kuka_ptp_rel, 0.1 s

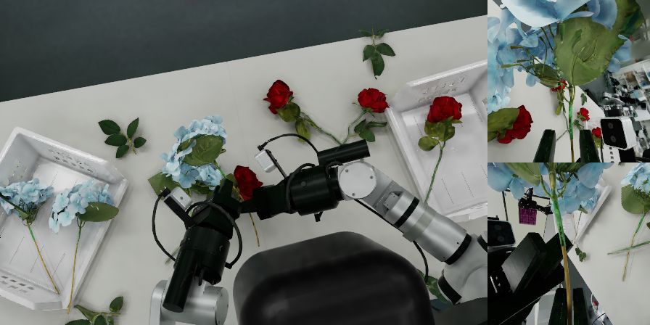R joints -30 -38 28 -99 -102 51 -88, 307 4 238, 6 94 -35, 19 -35 -92, 3. L joints 4 1 -22 -127 9 36 45, 349 32 258, 83 -43 -37, 7 -57 82, 21. Camera 138 42 1158, 28 -7 -96, -24 -97 0

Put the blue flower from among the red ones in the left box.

R: GRIP(0.0)
L: PTP_REL {A1 -1.75, A2 -0.09, A3 -0.07, A4 1.86, A5 -1.18, A6 -0.41, A7 -1.60}
L: GRIP(21.8)
